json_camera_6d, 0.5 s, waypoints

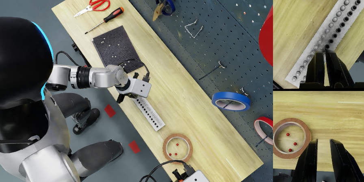R 171 259 727, 55 -22 80, 61 76 -21, 17. L -2 18 864, 39 40 83, -34 90 -27, 5. Camera 873, 0 -28 -96
{"right": {"position": [0.171, 0.259, 0.727], "rotation": [0.566, -0.610, -0.554, 0.612, 0.761, -0.213], "gripper": 0.017}, "left": {"position": [-0.002, 0.018, 0.864], "rotation": [0.859, 0.175, -0.481, -0.337, 0.901, -0.273], "gripper": 0.005}}

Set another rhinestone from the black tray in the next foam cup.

{"right": {"position": [0.171, 0.259, 0.727], "rotation": [0.567, -0.609, -0.554, 0.612, 0.762, -0.212], "gripper": 0.017}, "left": {"position": [0.001, 0.025, 0.859], "rotation": [0.852, 0.174, -0.494, -0.347, 0.895, -0.282], "gripper": 0.000}}
